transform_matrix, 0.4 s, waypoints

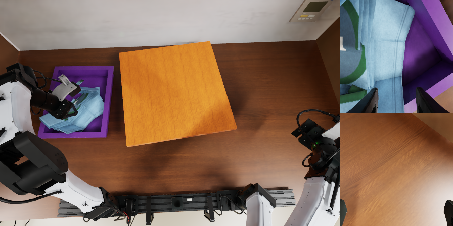R 199 -459 218, 55 -53 -65, -69 -72 0, 95. L 350 395 137, 11 -20 -97, -59 -80 10, 37. Camera 66 28 794, 36 -2 -93, -4 -100 0
right matrix: 0.468 -0.695 0.546 0.199 -0.453 -0.719 -0.527 -0.459 0.759 -0.001 -0.651 0.218; gripper: 0.095
left matrix: 0.799 -0.591 0.113 0.350 -0.564 -0.801 -0.200 0.395 0.209 0.096 -0.973 0.137; gripper: 0.037

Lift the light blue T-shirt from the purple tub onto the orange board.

right matrix: 0.469 -0.695 0.546 0.199 -0.454 -0.719 -0.525 -0.459 0.758 -0.002 -0.653 0.218
left matrix: 0.726 -0.680 0.100 0.326 -0.640 -0.722 -0.262 0.383 0.251 0.126 -0.960 0.088; gripper: 0.038
